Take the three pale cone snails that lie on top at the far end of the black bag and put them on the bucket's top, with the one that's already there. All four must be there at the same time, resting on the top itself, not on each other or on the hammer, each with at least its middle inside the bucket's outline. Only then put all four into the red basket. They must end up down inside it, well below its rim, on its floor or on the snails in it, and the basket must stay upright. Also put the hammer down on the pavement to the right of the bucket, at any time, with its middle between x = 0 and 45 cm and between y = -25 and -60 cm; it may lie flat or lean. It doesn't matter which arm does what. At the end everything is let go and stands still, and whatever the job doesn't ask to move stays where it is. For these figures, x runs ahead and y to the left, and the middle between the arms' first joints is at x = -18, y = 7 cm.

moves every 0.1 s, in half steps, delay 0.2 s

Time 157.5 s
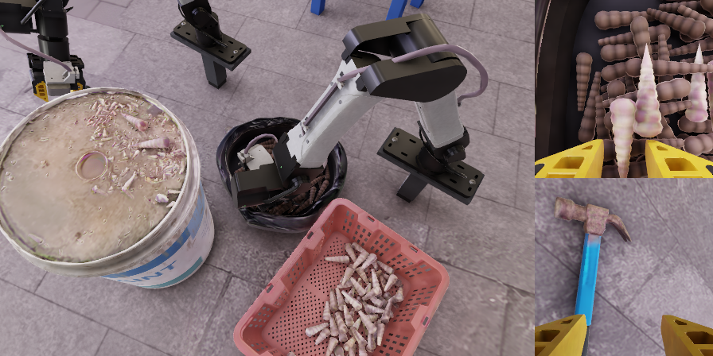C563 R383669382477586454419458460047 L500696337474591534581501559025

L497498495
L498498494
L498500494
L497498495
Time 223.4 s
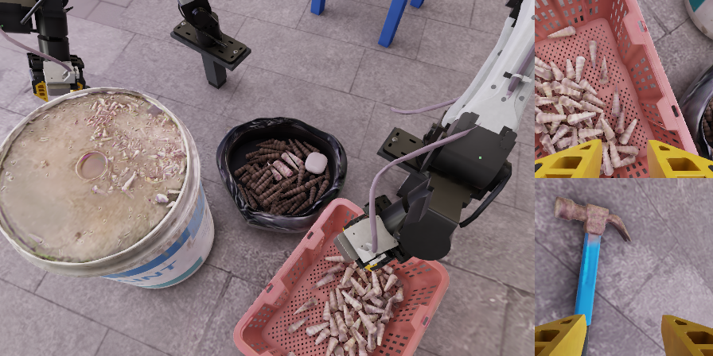C563 R383669382477586454419457460048 L539656289451584479449491585028

hold
hold
hold
hold
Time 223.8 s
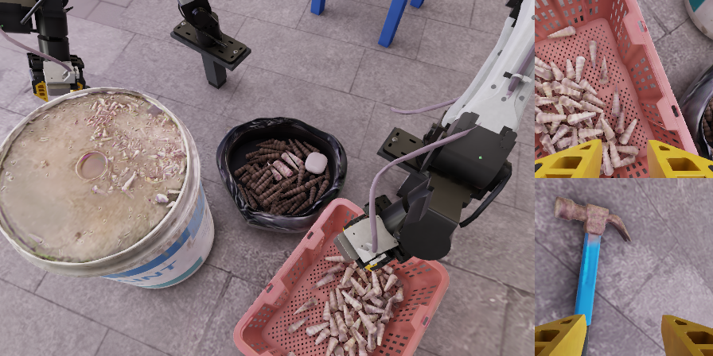C563 R383669382477586454419457460048 L539656289451584479449491585028

hold
hold
hold
hold
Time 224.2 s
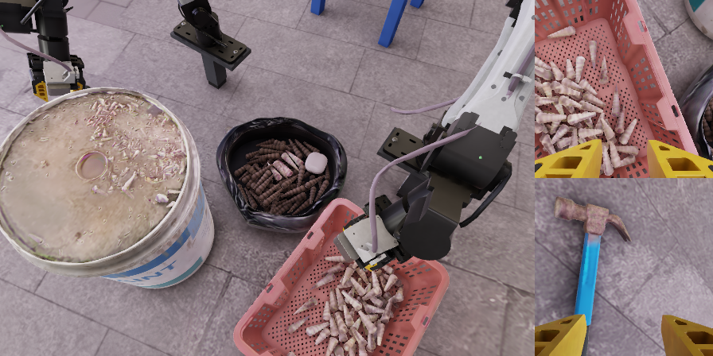C563 R383669382477586454419457460048 L539656289451584479449491585028

hold
hold
hold
hold
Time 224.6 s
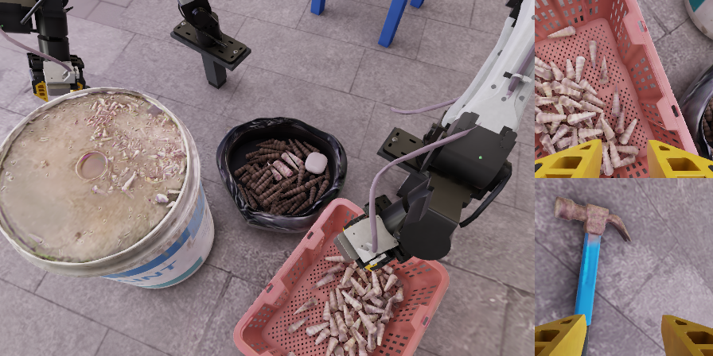C563 R383669382477586454419457460048 L539656289451584479449491585028

done
